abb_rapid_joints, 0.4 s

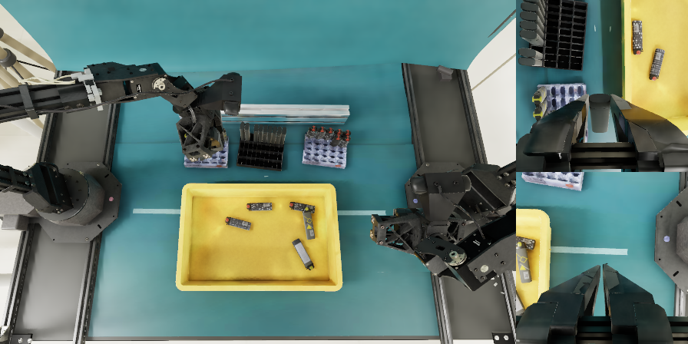R joints 39 -16 34 -24 92 130, -54 -265 181, 53 2 -85, 3 -100 0, 1. L joints 26 -6 24 -25 56 35, 100 98 171, -19 -42 -89, -98 2 19, 20. Camera -158 24 806, 29 -1 -96, 0 -100 1
T_ROB_R: MoveAbsJ [38.7,-16.3,34.3,-24.3,92.1,129.9], vmax, fine, tool0;
T_ROB_R: g_MoveTo 0.8;
T_ROB_L: MoveAbsJ [25.8,-6.3,24.4,-24.5,56.0,35.5], vmax, fine, tool0;
T_ROB_L: g_MoveTo 19.9;

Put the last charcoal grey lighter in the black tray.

T_ROB_R: g_MoveTo 1.8;
T_ROB_L: MoveAbsJ [33.7,-9.0,30.0,-38.5,51.6,52.4], vmax, fine, tool0;
T_ROB_L: g_MoveTo 4.2;
